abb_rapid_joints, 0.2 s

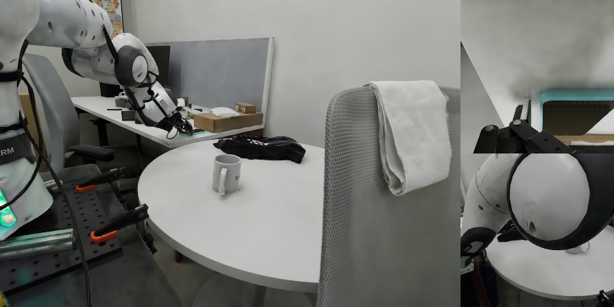R joints 39 89 7 -37 -56 150 70, 680 573 3, 63 12 -77, -19 98 0, 88. Camera 80 -521 342, 60 72 -34, 78 -62 6
MoveAbsJ [39.3,88.7,7.4,-36.7,-56.0,150.5,70.4], vmax, fine, tool0;
g_MoveTo 88.0;

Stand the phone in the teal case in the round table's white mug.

MoveAbsJ [39.2,88.6,7.5,-36.4,-55.9,150.5,70.3], vmax, fine, tool0;
g_MoveTo 47.7;
